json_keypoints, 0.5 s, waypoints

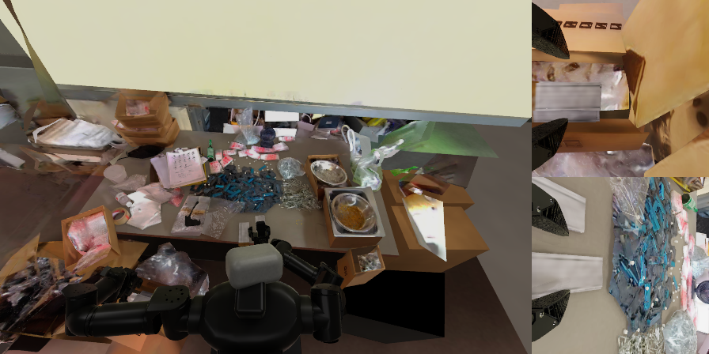R 518 -7 30, 81 11 -57, 13 -99 -1, 73. L 154 658 -66, -14 24 -96, 94 -26 -21, 78. Camera -102 -27 1261, 64 -2 -77, 0 -100 2
{"right": {"points": [420.4, -20.4, 98.9, 511.9, 39.1, 30.8, 523.8, -52.7, 29.6]}, "left": {"points": [171.6, 629.8, 49.0, 200.4, 645.2, -76.5, 108.0, 671.2, -56.1]}}

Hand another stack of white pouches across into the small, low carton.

{"right": {"points": [426.0, -31.8, 91.2, 519.4, 23.6, 22.0, 528.2, -69.3, 22.4]}, "left": {"points": [171.9, 629.8, 48.6, 200.1, 645.3, -76.8, 108.3, 671.2, -56.4]}}
